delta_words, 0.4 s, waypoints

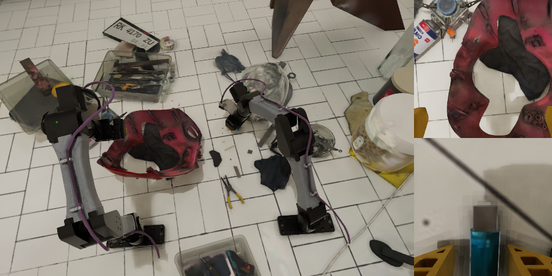R 105 967 639, -24 95 20, 65 0 76, 38. L -338 674 416, -4 89 46, 100 0 10, 93. Camera 984, -1 87 50, 100 2 0

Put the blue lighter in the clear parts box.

R down 2 away 2 cw 1 close 1 L right 0
